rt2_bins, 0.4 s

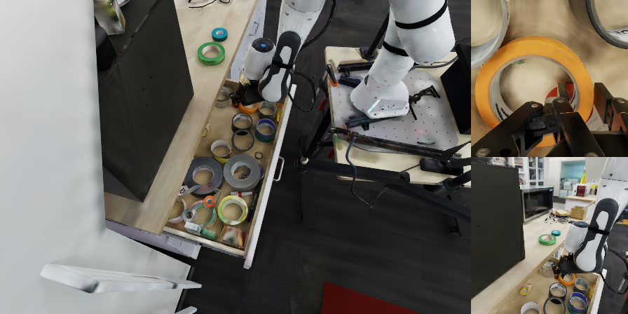R 516 -10 -113, 21 -5 -98, 85 49 16, 26. Camera 479 715 798, 4 -45 -89, -100 -8 0

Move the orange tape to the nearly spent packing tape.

0 127 128 138 128 128 128 255
